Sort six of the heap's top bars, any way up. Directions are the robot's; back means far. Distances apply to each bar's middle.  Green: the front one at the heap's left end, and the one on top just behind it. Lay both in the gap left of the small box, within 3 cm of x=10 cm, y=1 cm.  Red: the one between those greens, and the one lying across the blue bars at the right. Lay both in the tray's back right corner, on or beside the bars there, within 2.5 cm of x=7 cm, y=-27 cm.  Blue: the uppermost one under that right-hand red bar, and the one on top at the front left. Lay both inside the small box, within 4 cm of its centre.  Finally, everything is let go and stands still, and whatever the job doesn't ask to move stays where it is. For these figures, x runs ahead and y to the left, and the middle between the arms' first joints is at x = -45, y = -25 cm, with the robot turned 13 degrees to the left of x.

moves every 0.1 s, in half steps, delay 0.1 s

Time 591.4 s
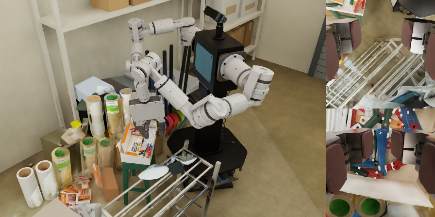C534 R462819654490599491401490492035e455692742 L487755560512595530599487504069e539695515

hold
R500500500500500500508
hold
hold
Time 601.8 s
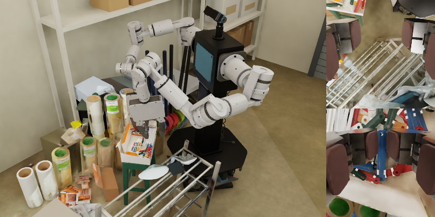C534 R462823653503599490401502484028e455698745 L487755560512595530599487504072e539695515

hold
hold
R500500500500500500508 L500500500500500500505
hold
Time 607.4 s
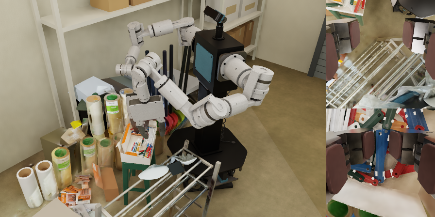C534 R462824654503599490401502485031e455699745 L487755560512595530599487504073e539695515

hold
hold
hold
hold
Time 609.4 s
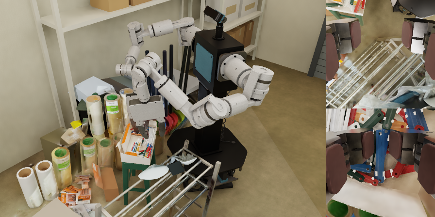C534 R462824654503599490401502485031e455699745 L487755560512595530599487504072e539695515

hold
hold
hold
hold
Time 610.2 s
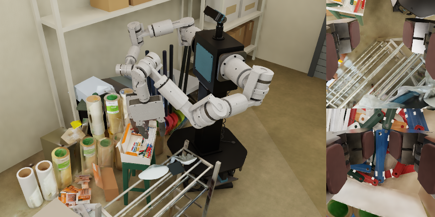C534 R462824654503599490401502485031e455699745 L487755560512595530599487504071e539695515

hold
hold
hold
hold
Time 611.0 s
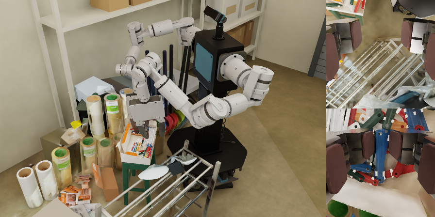C534 R462824654503599490401502485031e455699745 L487755560512595530599487504070e539695515

hold
hold
hold
hold
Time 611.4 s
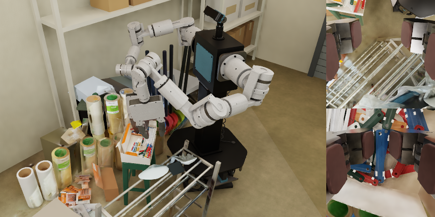C534 R462824654503599490401502485031e455699745 L487755560512595530599487504071e539695515

hold
hold
hold
R500502500500500500496
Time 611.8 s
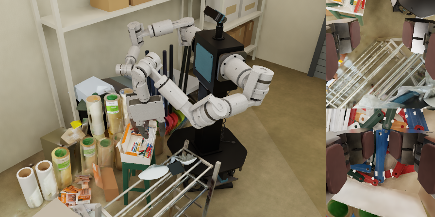C534 R462824654503599490401502485031e455699745 L487755560512595530599487504073e539695515

R502504499
R503504501
hold
hold
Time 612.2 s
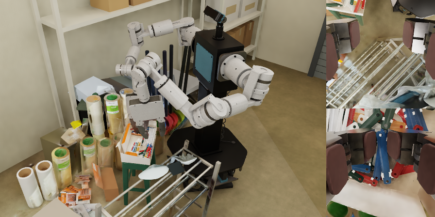C534 R461825653503599490401501485025e455699744 L487755560512595530599487504073e539695515

hold
hold
hold
hold
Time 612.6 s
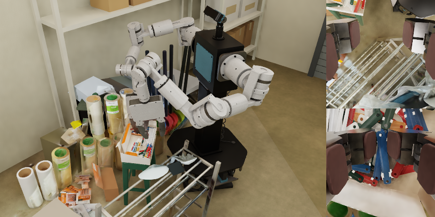C534 R461825653503599490401501485025e455699744 L487755560512595530599487504071e539695515

hold
hold
hold
hold
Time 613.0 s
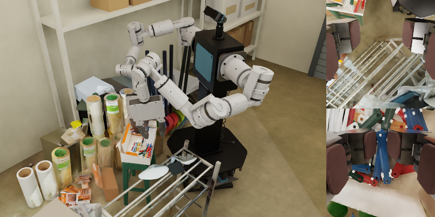C534 R461825653503599490401501485025e455699744 L487755560512595530599487504070e539695515

hold
hold
hold
hold
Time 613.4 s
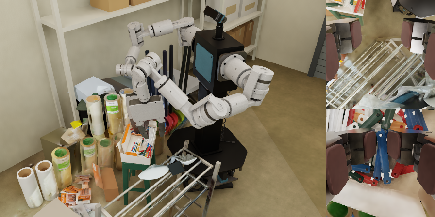C534 R461825653503599490401501485025e455699744 L487755560512595530599487504070e539695515

hold
hold
hold
hold
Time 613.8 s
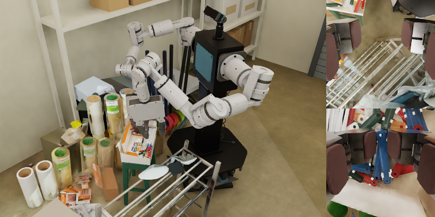C534 R461825653503599490401501485025e455699744 L487755560512595530599487504071e539695515

hold
hold
hold
hold
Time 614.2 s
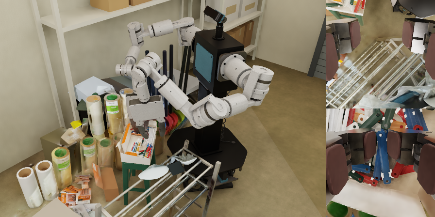C534 R461825653503599490401501485025e455699744 L487755560512595530599487504072e539695515

hold
hold
hold
hold
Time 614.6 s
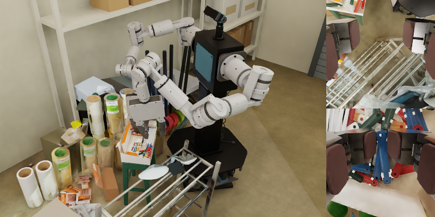C534 R461825653503599490401501485025e455699744 L487755560512595530599487504073e539695515

hold
hold
hold
hold
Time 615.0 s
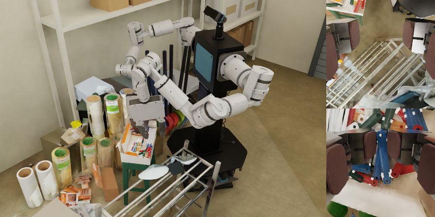C534 R461825653503599490401501485025e455699744 L487755560512595530599487504071e539695515

hold
hold
hold
hold
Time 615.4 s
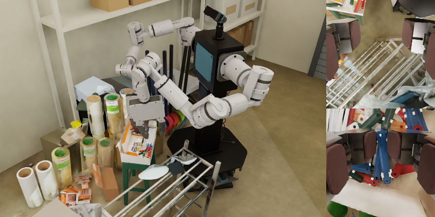C534 R461825653503599490401501485025e455699744 L487755560512595530599487504070e539695515

hold
hold
hold
hold
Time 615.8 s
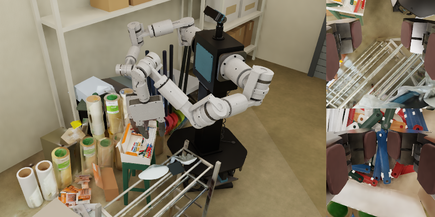C534 R461825653503599490401501485025e455699744 L487755560512595530599487504070e539695515

hold
hold
hold
hold
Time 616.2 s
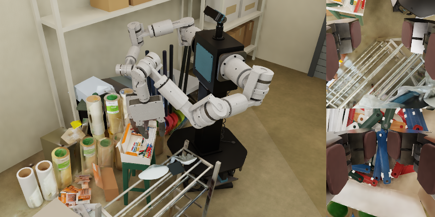C534 R461825653503599490401501485025e455699744 L487755560512595530599487504072e539695515

hold
hold
R500502500501500506500
R500502500499500512500
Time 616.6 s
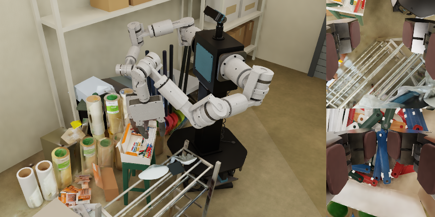C534 R461825653502599490401501485025e455699744 L487755560512595530599487504073e539695515

R502500499499498507500
hold
hold
hold
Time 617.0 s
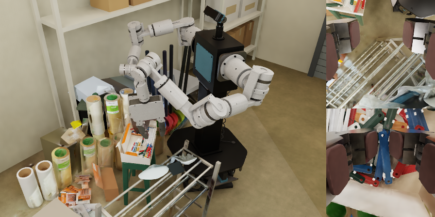C534 R462825653498599490401497485025e455698744 L487755560512595530599487504073e539695515

hold
hold
hold
hold
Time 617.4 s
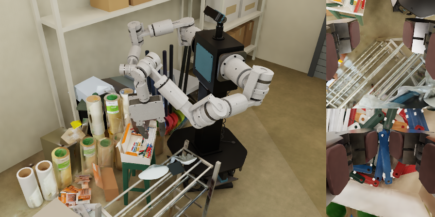C534 R462825653498599490401497485025e455698744 L487755560512595530599487504071e539695515

hold
hold
hold
hold
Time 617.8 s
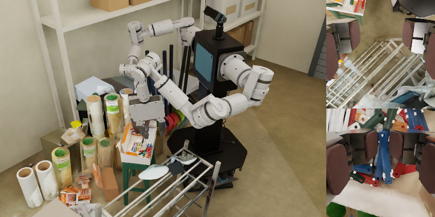C534 R462825653498599490401497485025e455698744 L487755560512595530599487504070e539695515

hold
hold
hold
hold
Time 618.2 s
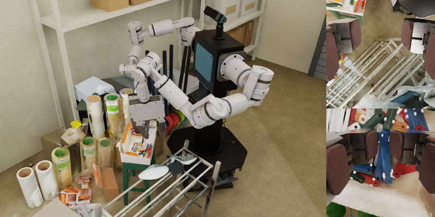C534 R462825653498599490401497485025e455698744 L487755560512595530599487504070e539695515

hold
hold
hold
hold
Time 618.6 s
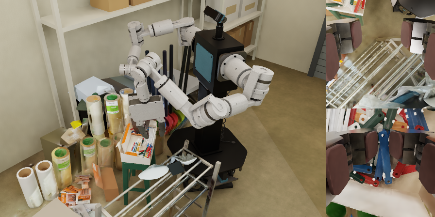C534 R462825653498599490401497485025e455698744 L487755560512595530599487504070e539695515

hold
hold
hold
hold
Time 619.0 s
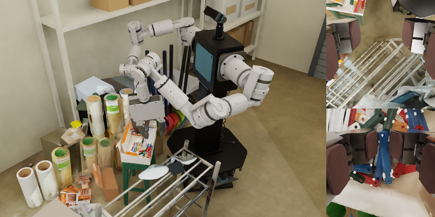C534 R462825653498599490401497485025e455698744 L487755560512595530599487504072e539695515

hold
hold
hold
hold
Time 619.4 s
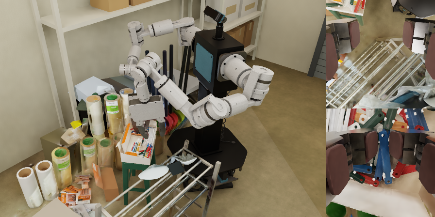C534 R462825653498599490401497485025e455698744 L487755560512595530599487504073e539695515

hold
hold
hold
hold
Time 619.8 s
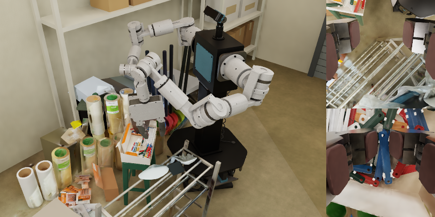C534 R462825653498599490401497485025e455698744 L487755560512595530599487504071e539695515

hold
hold
hold
hold
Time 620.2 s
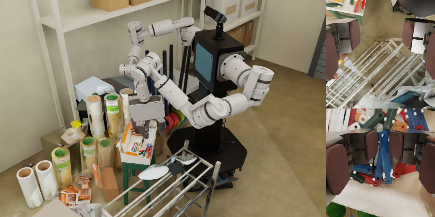C534 R462825653498599490401497485025e455698744 L487755560512595530599487504070e539695515

hold
hold
hold
hold
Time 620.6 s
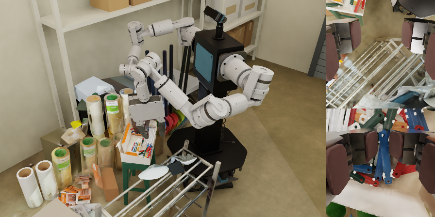C534 R462825653498599490401497485025e455698744 L487755560512595530599487504070e539695515

hold
hold
hold
R500502500500500500495
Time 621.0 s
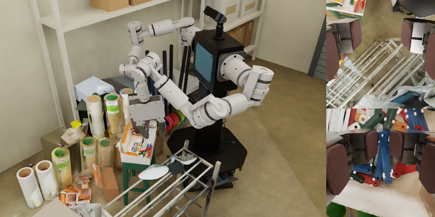C534 R462825653498599490401497485025e455698744 L487755560512595530599487504070e539695515

R500502500500500500495
hold
hold
hold
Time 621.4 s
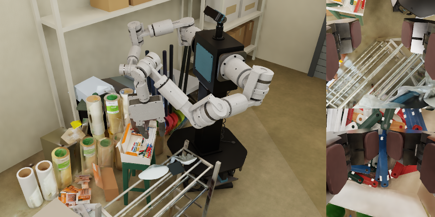C534 R461825653498599489401496485019e455698744 L487755560512595530599487504071e539695515

hold
hold
hold
hold
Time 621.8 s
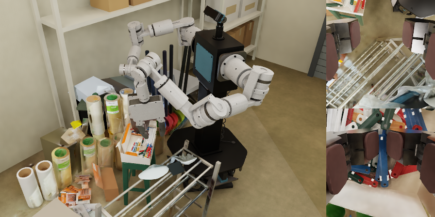C534 R461825653498599489401496485019e455698744 L487755560512595530599487504073e539695515

hold
hold
hold
hold
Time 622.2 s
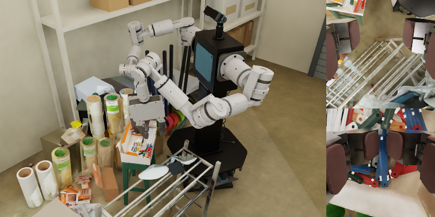C534 R461825653498599489401496485019e455698744 L487755560512595530599487504073e539695515

hold
hold
hold
hold
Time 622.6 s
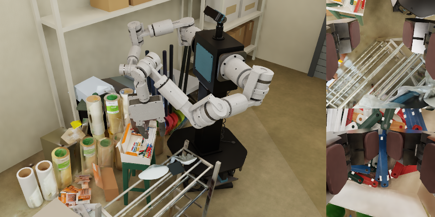C534 R461825653498599489401496485019e455698744 L487755560512595530599487504071e539695515

hold
hold
hold
hold
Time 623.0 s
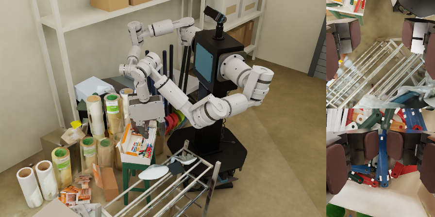C534 R461825653498599489401496485019e455698744 L487755560512595530599487504070e539695515

hold
hold
hold
hold
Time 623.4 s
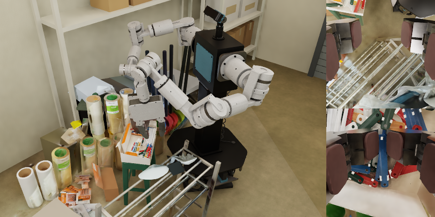C534 R461825653498599489401496485019e455698744 L487755560512595530599487504070e539695515

hold
hold
hold
hold
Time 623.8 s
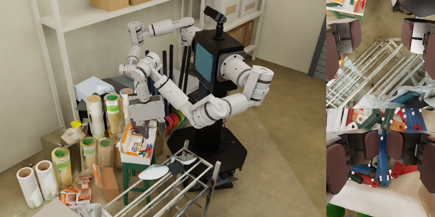C534 R461825653498599489401496485019e455698744 L487755560512595530599487504071e539695515

hold
hold
hold
hold
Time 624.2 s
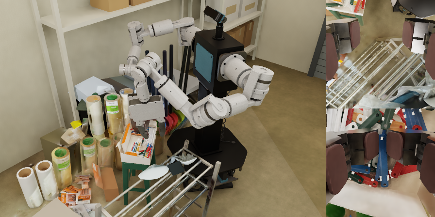C534 R461825653498599489401496485019e455698744 L487755560512595530599487504073e539695515

hold
hold
hold
hold
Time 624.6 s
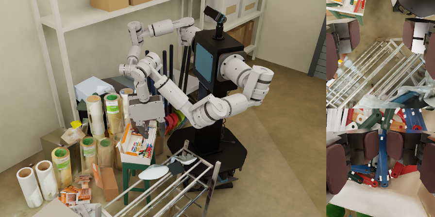C534 R461825653498599489401496485019e455698744 L487755560512595530599487504073e539695515

hold
hold
hold
hold
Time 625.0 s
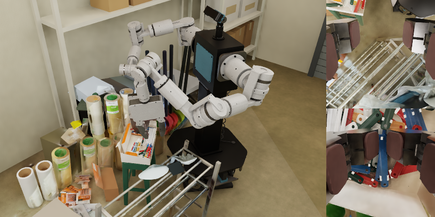C534 R461825653498599489401496485019e455698744 L487755560512595530599487504071e539695515

hold
hold
hold
hold
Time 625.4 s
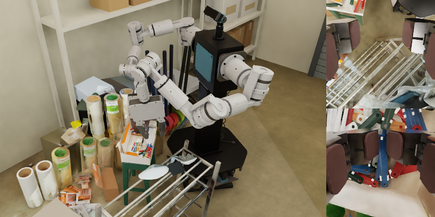C534 R461825653498599489401496485019e455698744 L487755560512595530599487504070e539695515

hold
hold
hold
hold
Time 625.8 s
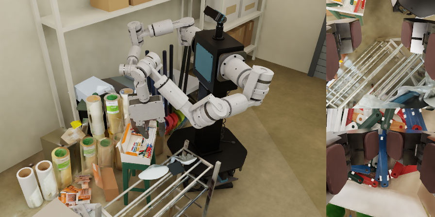C534 R461825653498599489401496485019e455698744 L487755560512595530599487504070e539695515

hold
hold
hold
hold
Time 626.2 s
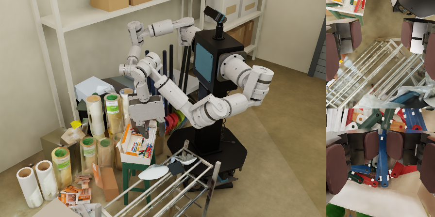C534 R461825653498599489401496485019e455698744 L487755560512595530599487504071e539695515

hold
hold
hold
hold
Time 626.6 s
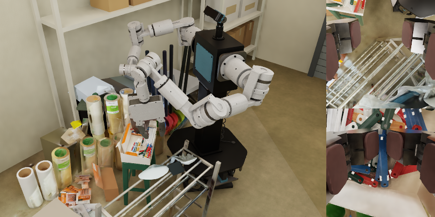C534 R461825653498599489401496485019e455698744 L487755560512595530599487504072e539695515

hold
hold
hold
hold
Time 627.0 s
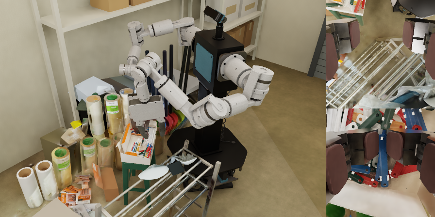C534 R461825653498599489401496485019e455698744 L487755560512595530599487504073e539695515

R500500500500500500496
hold
hold
hold
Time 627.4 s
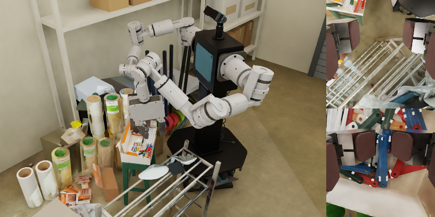C534 R461825653498599489401496485013e455698744 L487755560512595530599487504072e539695515

hold
hold
hold
hold
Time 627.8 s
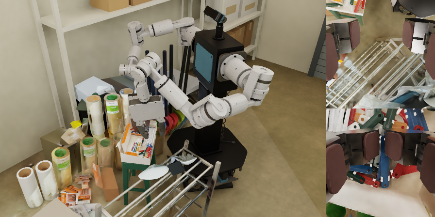C534 R462825653498599489401497485015e455698744 L487755560512595530599487504070e539695515

hold
hold
hold
hold
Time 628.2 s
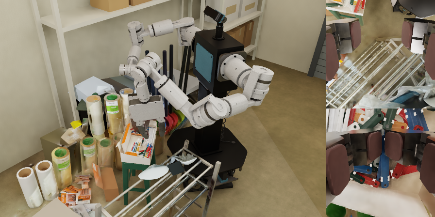C534 R462825653498599489401497485015e455698744 L487755560512595530599487504070e539695515

hold
hold
hold
hold
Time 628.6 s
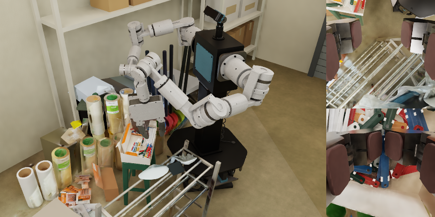C534 R462825653498599489401497485015e455698744 L487755560512595530599487504070e539695515

hold
hold
hold
hold
